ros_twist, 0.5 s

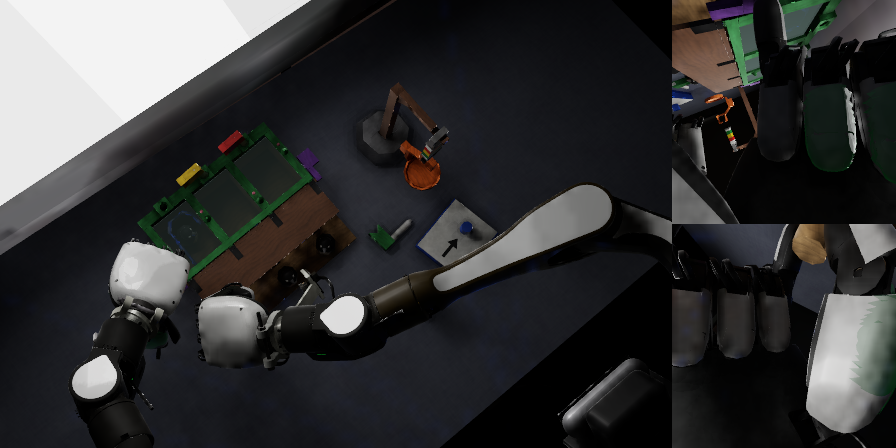R 437 201 68, -8 14 -99, -66 -75 -5, 20, tips 30 96 69, 32 50 73, 19 75 5, 35 73 -7, 50 72 -24. L 543 273 83, -24 -27 -93, 73 -68 1, 65, tips 37 -123 67, 38 -34 71, 19 -76 8, 34 -74 -5, 46 -74 -24. Camera 274 178 1218, 17 -14 -97, -62 -78 0

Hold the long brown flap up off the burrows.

right_twist: {linear: {x: 0.003, y: 0.001, z: -0.018}, angular: {x: -0.01, y: 0.12, z: -0.01}}
right_gripper: {position: 0.000}
right_thumb: {thumb_x: 0.000, thumb_y: 0.000, thumb_z: 0.000}
right_index: {index_x: 0.000, index_y: 0.000, index_z: 0.000}
right_middle: {middle_x: 0.000, middle_y: 0.000, middle_z: 0.000}
right_ring: {ring_x: 0.000, ring_y: 0.000, ring_z: 0.000}
right_little: {little_x: 0.000, little_y: 0.000, little_z: 0.000}
left_twist: {linear: {x: 0.000, y: 0.000, z: 0.000}, angular: {x: 0.00, y: 0.00, z: 0.00}}
left_gripper: {position: 0.070}
left_thumb: {thumb_x: 0.000, thumb_y: 0.000, thumb_z: 0.000}
left_index: {index_x: 0.000, index_y: 0.000, index_z: 0.000}
left_middle: {middle_x: 0.000, middle_y: 0.000, middle_z: 0.000}
left_ring: {ring_x: 0.000, ring_y: 0.000, ring_z: 0.000}
left_little: {little_x: 0.000, little_y: 0.000, little_z: 0.000}
